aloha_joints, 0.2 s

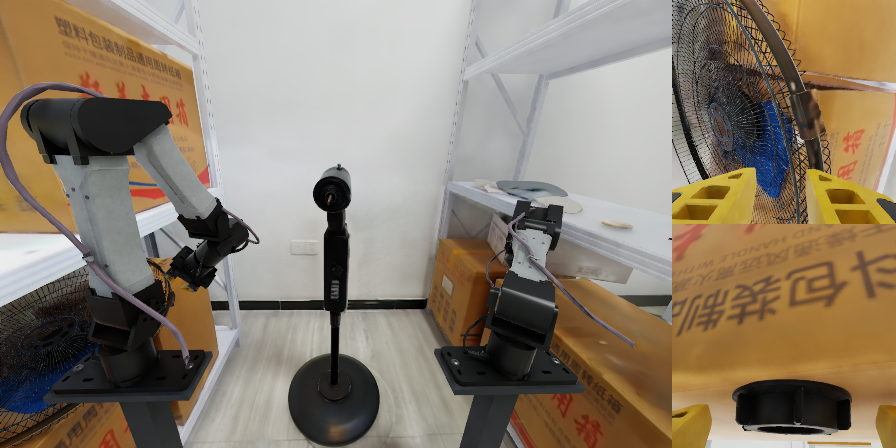R joints -40 169 130 -41 32 -112, 365 -724 608, -21 -49 -84, 93 -36 -3, 80. L joints -15 92 33 -26 -50 -13, 247 376 780, 25 73 -64, 12 -68 -72, 24. Camera -308 -4 1127, 95 -3 -32, -3 -100 2
[-0.270, 1.606, 0.569, -0.456, -0.868, -0.233, 0.26, -0.691, 2.944, 2.266, -0.719, 0.551, -1.956, 0.85]

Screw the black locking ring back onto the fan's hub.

[-0.270, 1.606, 0.569, -0.456, -0.868, -0.232, 0.25, -0.698, 2.954, 2.272, -0.709, 0.546, -1.958, 0.81]
